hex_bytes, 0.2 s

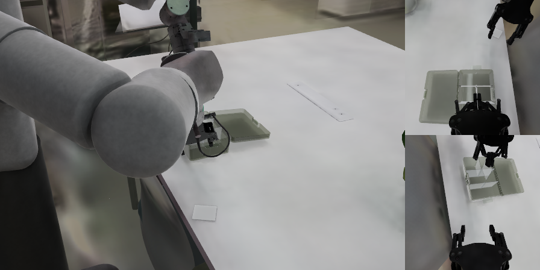R -14 506 814, 7 82 56, 96 -21 19, 57. L -11 504 998, 25 80 -54, -91 0 -41, 1. Camera 613, 0 51 86, 100 0 0

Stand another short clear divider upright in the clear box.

8008008008008008002B37EF802818800800800FFF
